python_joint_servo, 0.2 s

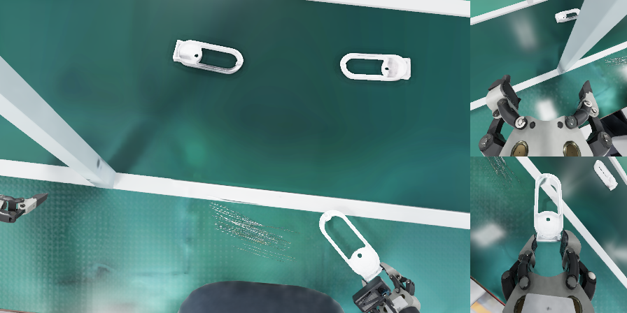R joints -133 -65 105 -117 -102 -30 -2, 254 -270 85, 69 42 -59, 68 -66 32, 48. L joints 103 -69 -136 -112 33 -49 -67, 346 455 251, 74 -29 -61, -36 -93 1, 121. Camera 182 20 1312, 23 3 -97, 12 -99 0
right.servo_j([-2.325, -1.134, 1.825, -2.036, -1.775, -0.531, -0.038])
right.gripper.move(0.048)
left.servo_j([1.795, -1.201, -2.382, -1.953, 0.584, -0.850, -1.163])
left.gripper.move(0.121)

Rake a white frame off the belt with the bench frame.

right.servo_j([-2.243, -1.082, 1.749, -2.087, -1.881, -0.527, 0.024])
right.gripper.move(0.005)
